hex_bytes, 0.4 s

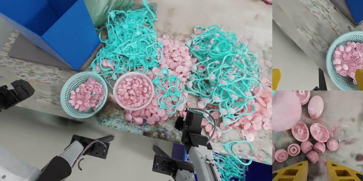R 260 729 37, 19 91 36, 91 -3 -41, 21. L -434 442 107, -24 89 39, 83 -1 55, 94. Camera 752, 0 96 28, 100 0 0

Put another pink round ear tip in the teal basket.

8347EF8767FB81E7C9C7B800800800800800800000
